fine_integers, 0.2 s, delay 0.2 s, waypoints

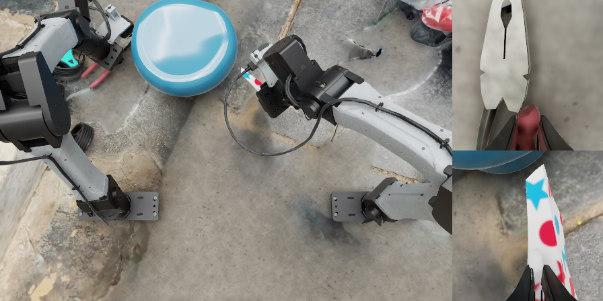R 256 -50 122, 29 38 -88, 64 -76 -12, 8. L 395 338 14, 18 -14 -97, -59 -81 1, 16. Camera 2 6 872, 16 4 -99, 0 -100 -4
25557,-4952,12204,-26506,-9189,-5922,831,39504,33787,1364,28992,-9428,3278,1574

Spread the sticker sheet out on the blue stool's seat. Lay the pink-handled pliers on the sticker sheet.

31510,-4077,17615,-26280,-7137,-6435,0,39538,34053,2982,28998,-9429,3344,0
